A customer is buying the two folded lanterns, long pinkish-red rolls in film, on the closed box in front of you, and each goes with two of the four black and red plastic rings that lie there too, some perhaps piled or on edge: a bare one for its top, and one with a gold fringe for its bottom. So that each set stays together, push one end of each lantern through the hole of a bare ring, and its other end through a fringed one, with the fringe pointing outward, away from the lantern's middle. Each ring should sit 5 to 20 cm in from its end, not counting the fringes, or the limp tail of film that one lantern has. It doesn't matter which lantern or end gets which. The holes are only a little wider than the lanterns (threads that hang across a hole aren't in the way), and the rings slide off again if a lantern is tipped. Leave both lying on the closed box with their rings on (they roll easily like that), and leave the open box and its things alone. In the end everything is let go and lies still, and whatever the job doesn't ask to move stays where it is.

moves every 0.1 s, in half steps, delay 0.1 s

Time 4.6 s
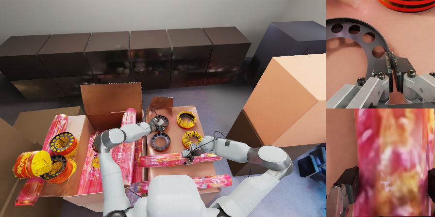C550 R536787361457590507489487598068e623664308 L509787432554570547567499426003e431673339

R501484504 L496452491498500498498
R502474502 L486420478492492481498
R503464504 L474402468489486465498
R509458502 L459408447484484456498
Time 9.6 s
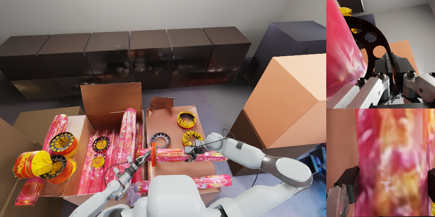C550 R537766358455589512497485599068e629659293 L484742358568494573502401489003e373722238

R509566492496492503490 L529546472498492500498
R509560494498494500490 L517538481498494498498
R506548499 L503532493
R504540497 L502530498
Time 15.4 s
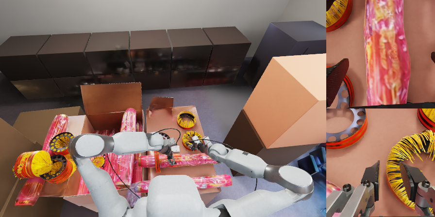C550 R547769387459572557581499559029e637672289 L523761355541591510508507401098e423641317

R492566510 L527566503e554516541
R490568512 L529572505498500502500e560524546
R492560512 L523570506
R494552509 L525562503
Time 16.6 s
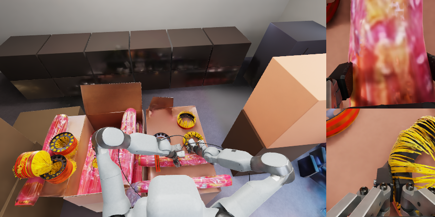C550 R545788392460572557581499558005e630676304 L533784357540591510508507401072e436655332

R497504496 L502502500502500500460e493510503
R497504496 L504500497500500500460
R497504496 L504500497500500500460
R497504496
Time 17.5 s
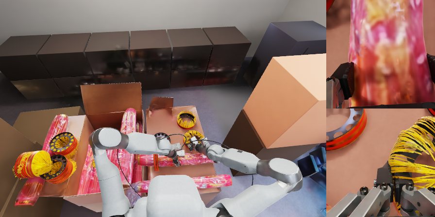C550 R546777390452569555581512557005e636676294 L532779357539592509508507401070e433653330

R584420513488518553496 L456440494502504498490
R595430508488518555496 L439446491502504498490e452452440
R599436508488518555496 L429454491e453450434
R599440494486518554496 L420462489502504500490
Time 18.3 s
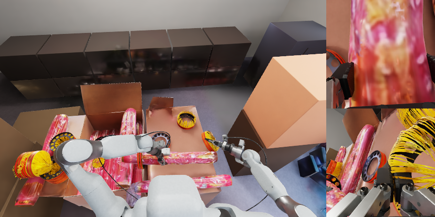C550 R579751384425530559554579529005e646706252 L507762352542591508503507400070e411641308

R570438440488516555496e479522412 L442472497e467484443
R563446433488516553496e490454425 L456472512502502498490
R557460426485514552496 L470470522
R544470429486512543496 L494476532
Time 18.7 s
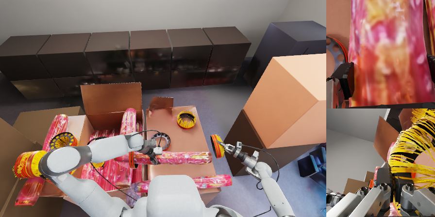C550 R592737372425503566520596518005e642712235 L497757351543590506500506400070e405639299

R532472435488510533496 L513480536
R504476448493504518496e490438467 L522486530
R485484462495500507496e489462474 L521488527
R482490481 L512492518
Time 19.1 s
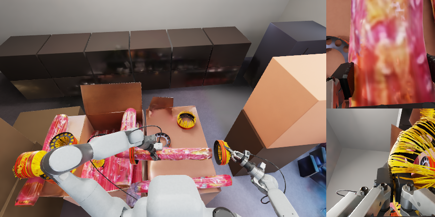C550 R598732361430493571501599511005e640701225 L498754356543590506501507400070e406639300

R493494493 L506494509
L502498502
L502498502
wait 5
R495504507 L502498502
R493508516 L506498501
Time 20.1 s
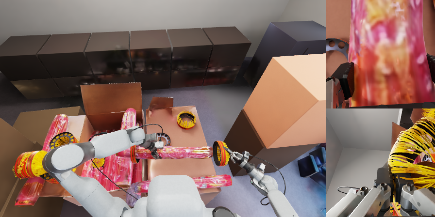C550 R596731360429493570500599510005e639699224 L499753358544590506501507400070e408639302

R485508515 L513500502
R484508511 L518500501
R479504506 L522500500
R474502505 L524500499
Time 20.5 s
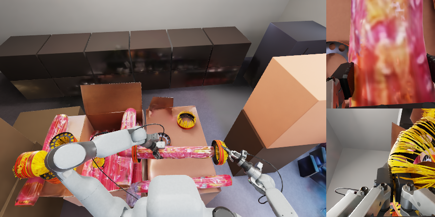C550 R594732362430493571500599510005e640699226 L502753358544590507501507400070e409638303

R476500502 L522500500
R476500501 L520500500
R477500498 L518500501
R479500496 L518500501
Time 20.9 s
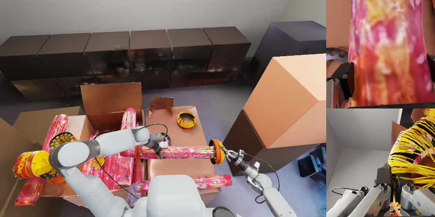C550 R589732363429493570500599511005e640699227 L507753358543590507501507400070e412638305

R477498494 L522500500
R476498492 L527500501
R468494490 L533500500
R464490491 L537498501
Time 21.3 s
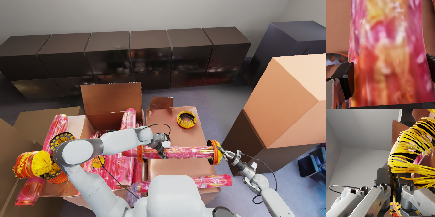C550 R585731362429493570500599510005e640699225 L511753358543590507501507400070e415637307

R460486493 L541498500
R459484498 L541498500
R465500500 L544516498e543494520
R474516501502496500496 L548530495502500498490e546502530
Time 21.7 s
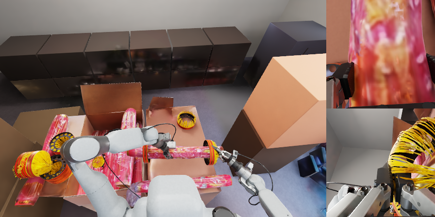C550 R577729361430493571500599510005e640699225 L519754358544590507501507400070e421637311

R490542500500492498496 L549554489501496496490
R504556501499492496496 L550568484499494496490
R517562505499494496496 L539576478497494496490
R520562506500492498496 L529574480497494496490
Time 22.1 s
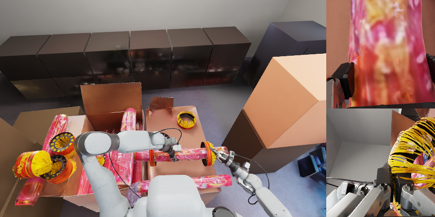C550 R575736361426493567501599511005e642699231 L529764357546588510505508400070e429641319

R518556507498494498496 L514566487e502550544
R513550506e509506537 L504560489498498498490e495552538
R509538502500498502496 L501546494
R506530501 L499536496
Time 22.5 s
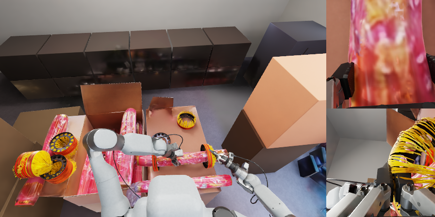C550 R578746361423494564500599511005e644699239 L532776355547588510508507401070e431649327

R504522501 L500526498
R504516501498500500496 L498520498e488526514
R502510500498500500540 L498514500500500500527e482528512
R502506500500500500540 L500510498500500500527
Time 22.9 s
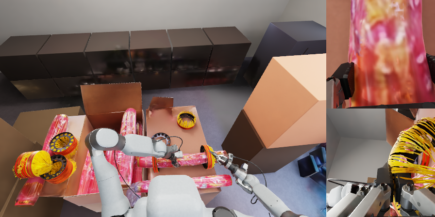C550 R578750362423493563500599511008e645699243 L532781355547588510508507401070e431653330

R502504500500500500534 L500504500500500500523
R500506500500500500515 L498504498500500500509
R500506500 L495504497
R500504500 L495504497
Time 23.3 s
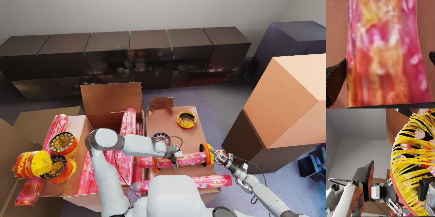C550 R578750362423492563499599511046e645699243 L533781356548587511508508401095e429655330

R502504500 L495504497
L498504498
L498504498
hold
hold
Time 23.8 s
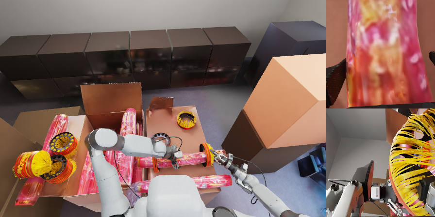C550 R578750362423493563499599511046e645699244 L532781355548587511508508401095e429655330

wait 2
R527500503 L493486497
R554500506 L485474497
R583502484501498496500 L477456498
R592502460503498493500 L473450497
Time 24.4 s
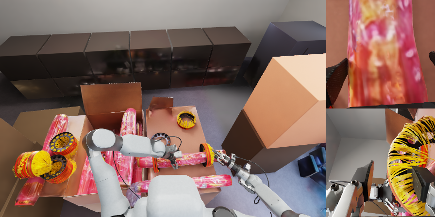C550 R585751361422493562499599510046e645699243 L530778355548587510508507401095e426653328

R574504447512490477510 L467440498
R541506439517478462510 L459434500
R516498444520472457513 L451432509505506493482
R502496447522472457508 L446436516510510486482
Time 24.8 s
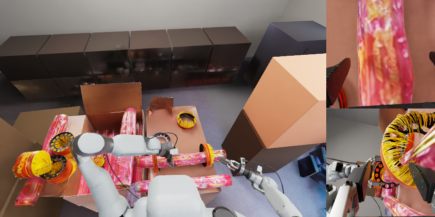C550 R595753348414504551517597519055e644699236 L523766354549587510507508401093e417648319

R481494451523470459511 L443446521512512479471
R467492455521468461508 L445450521514516475480
R454490462522464463511 L439452524514518475471
R451490465524464463508 L436452528514520477480e434526443
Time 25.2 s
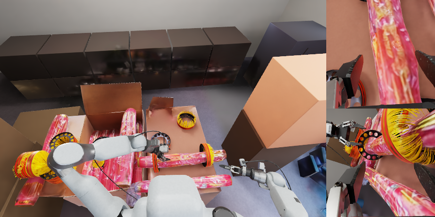C550 R591755337409526533538584539068e642699232 L512755357562577511496516401062e400650307

R447492467524464463509 L432452537510520480471e451522456
R445492470524462465506 L428454540509520484480
R442492472526460467500 L426462551506518489486
R442492474526460467500 L426468553503518493495
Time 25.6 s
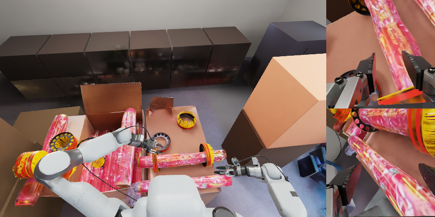C550 R582756330413547514545565561078e642699232 L500746362574568503482524405032e391655300

R443492476527460469500 L430492560498520498500
R443492476527460469500 L435508565494520501500
R443496476529460468500 L455534563491518506500
R443496476529460468500 L470550559489518506500
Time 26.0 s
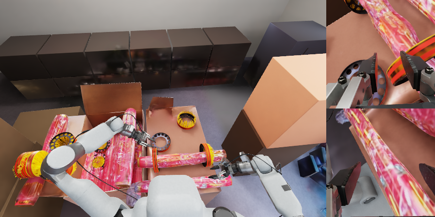C550 R572757325424565502538542583079e643700235 L486746371574567489468521408030e393660307

R445498476529460470500 L484556546485518507500
R445500478531460470500 L486558543485514509500
R447504477531460470500 L493552536487512508500
R447506477531460470500 L495546529487512507500
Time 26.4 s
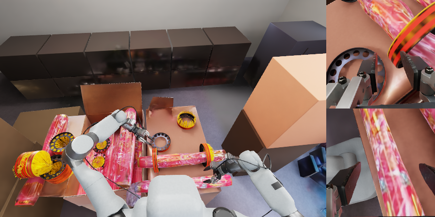C550 R563758321441581498519517597079e645701241 L483757378568569473455509411030e404667323

R445512480531464472500 L498542523491508504500
R443516478532466474500 L502540520494504503500
R452524481519478482500 L502532512
R459528485507488493500 L507526507
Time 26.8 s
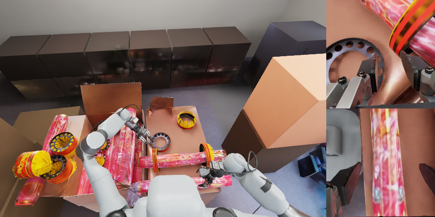C550 R553761318458591503498495600079e646700249 L482765382564569465450502413030e412675331

R480520494 L505512503
R493508493 L502504502
hold
hold
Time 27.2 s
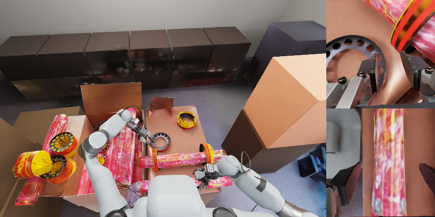C550 R549764316460591503494494600079e647700254 L483768382564569465450502413030e413677333

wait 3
R491522504 L510520500
R481542506 L516544497
R473560499498500502500 L519562490496500503500
R469568498 L516566487
R471566495 L514558489
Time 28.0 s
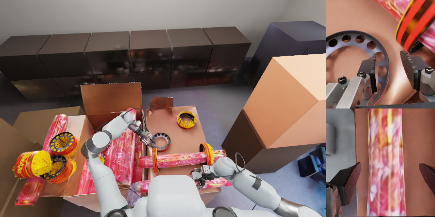C550 R545773319459591505495492600079e647700258 L486776382563569465450502413030e415680335

R473558495 L512548490
R479548498 L509536492
R485540497 L505528493
R491528498 L501518496
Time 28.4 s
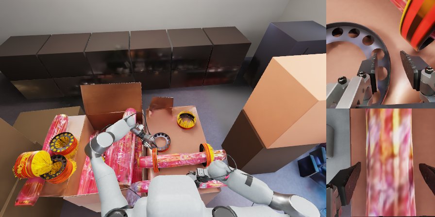C550 R540784318458591504494493600079e646700266 L489785380563569464450501413030e417684337

R494518499 L502512498e492518500
R496512503500500500460 L502510498500500500471e489518498
R496510503500500500460 L506506499500500498471
R498508502500500500460e500488508 L502504500500500500481
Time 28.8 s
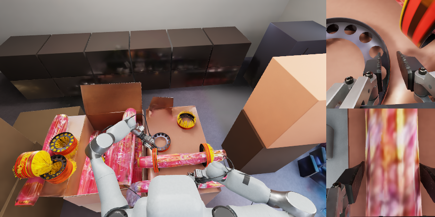C550 R538787318459591504494493600062e646701269 L489788380563569464450501413012e416687337

R500504500500500500460e499488506
R500502500500500500460
R500502500500500500460
hold
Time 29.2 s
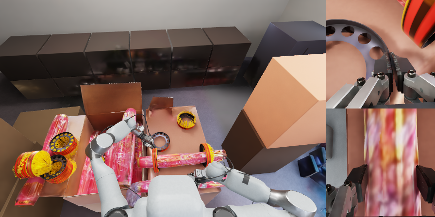C550 R538787318459591504495493600055e646699269 L489788380563569464450501413004e416687337

hold
L497474505
L496448509
L491428540511498496498
L486424564522496496498
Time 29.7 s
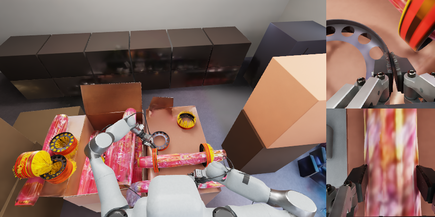C550 R538787318459591504495493600055e646699269 L488782381562570464450501414004e415684335

L483446562538492497498
L488466553553490498498
L488478531553494502498
L492480524552498508498e450448442
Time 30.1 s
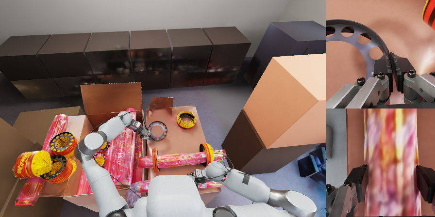C550 R538787318459591504495493600055e646699269 L485774394564576491455528415004e409673329

L493480528551500513498e462456450
L498478531550502515498
L496484533547506522498
L494488534546510526498
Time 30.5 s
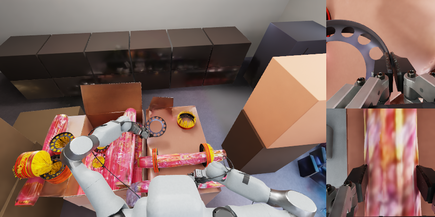C550 R538787318459591504495493600055e646699269 L482771403554581521450552431004e403664320

L492488534542516529498
L494488532538520531498
L493488536537524532498
L492490534535528532498
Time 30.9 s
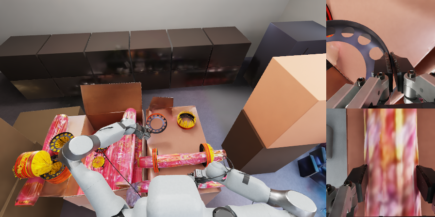C550 R538787318459591504495493600055e646699269 L479769411540582541430556456004e406657318

R500474500 L490490532530532531498
R500444500 L491490530528536531498e540470507
R498404509 L490488532526538530498e540472507
R500380520 L488488533526538528498
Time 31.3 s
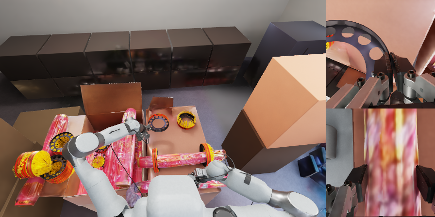C550 R539781317459591502495495600055e646699268 L478768417533580551411544488004e412653320

R504366534 L486488533525540526498
R510364541 L489488530523542524498
R517360556504502497490e485380509 L489486529521542523498
R529342568504502497490e479366506 L488486531523542522498
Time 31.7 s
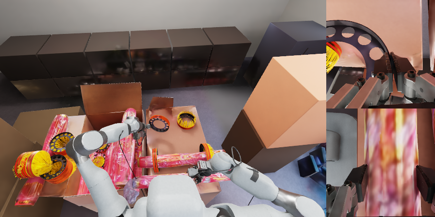C550 R538761320457590501492495600055e646692267 L476766423535577554406526524004e417650321

R541338600510486510490e480388500 L487486529522544520498
R545354618515470524490e481416506 L489486527522546518498e522494508
R549406629512466530490 L489486527521546516498e524496510
R547444621506462531490 L486486525519546517498
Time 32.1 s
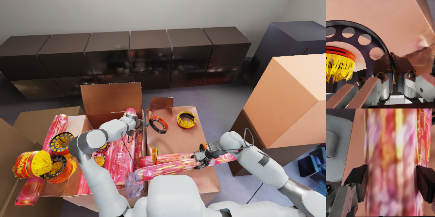C550 R544735335448585497475488596055e642674271 L476763428543573553419507558004e419650322

R555474632503472526490 L487482527521546514498
R559492638502482520490 L489482527521548512498
R560520633500500510490e452464590 L490484524520548510498
R561538631498514502490e452472582 L491482526522548510498
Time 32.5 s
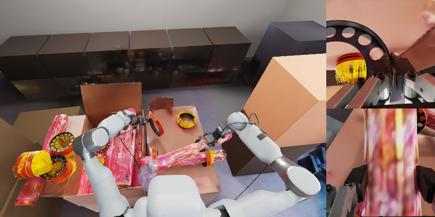C550 R553731359436575486459481589055e635666287 L475760431554571545445489583004e422652325

R563558616494530491490 L494482523522548508498
R561570607493542485490 L496480523520548506498e518538531
R554570590492548479490 L501482524521548504498e517548535
R545564577492550477490 L501482526521550504498
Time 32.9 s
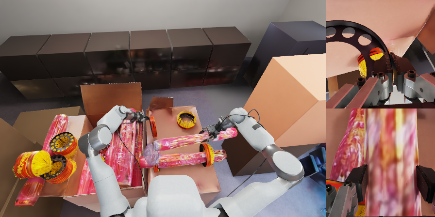C550 R565744381439579497479487597055e628663299 L476756434566568533480474594004e423659330

R539558566494550477490 L512484522520550500498
R538556562494548477490e473476519 L525478526522550500498
R530550551495532485490e471486530 L538484517514530499498
R526542550498518490490 L543486514508510499498
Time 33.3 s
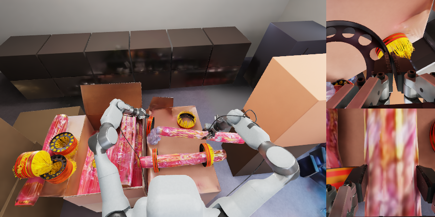C550 R573757395455588511511493599055e624661303 L479754436574566516514462591004e426671337

R527536546499510496490 L529492505e494506499
R524530538 L513494502e481510497
R511510524 L505490505
R501496514 L503492504
